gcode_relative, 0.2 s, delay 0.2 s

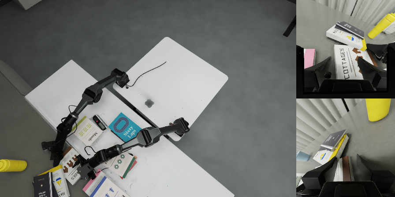R 690 -153 125, 83 28 -49, -3 -84 -54, 55. L 622 9 147, 76 -33 -56, -17 -93 32, 73. Camera 338 294 1181, -29 -26 -92, -66 75 0

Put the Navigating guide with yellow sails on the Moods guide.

T1 G91 G1 X-0.2 Y-0.4 Z-2.0 A-0.1 B0.4 C-0.1 S55.9
T2 G91 G1 X0.0 Y0.0 Z0.0 A0.1 B0.0 C-0.1 S73.2
